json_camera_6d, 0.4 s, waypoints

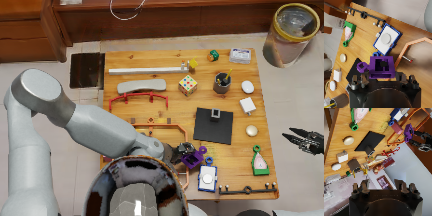R 421 82 1173, -76 -36 54, -63 25 -73, 62. L 94 170 1264, 49 14 86, -72 61 31, 63. Camera 1318, 0 -44 -90
{"right": {"position": [0.421, 0.082, 1.173], "rotation": [-0.129, 0.900, 0.417, -0.632, 0.250, -0.734], "gripper": 0.062}, "left": {"position": [0.094, 0.170, 1.264], "rotation": [0.486, 0.777, -0.400, -0.725, 0.614, 0.312], "gripper": 0.063}}

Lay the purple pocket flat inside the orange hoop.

{"right": {"position": [0.421, 0.082, 1.173], "rotation": [-0.128, 0.900, 0.417, -0.632, 0.250, -0.734], "gripper": 0.063}, "left": {"position": [0.056, 0.168, 1.262], "rotation": [0.271, 0.936, -0.223, -0.858, 0.340, 0.385], "gripper": 0.022}}
